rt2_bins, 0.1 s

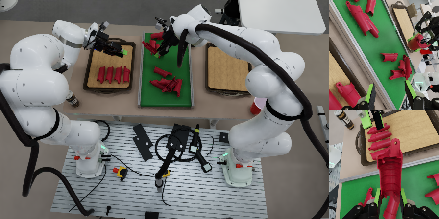R 492 53 184, -10 63 -77, 96 -14 -24, 37. L 473 243 185, 2 -82 -57, -33 -54 77, 57. Camera -274 3 1085, 42 0 -91, 4 -100 1

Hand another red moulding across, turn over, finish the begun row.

0 123 128 134 144 144 115 254 127 112 138 104 113 129 89
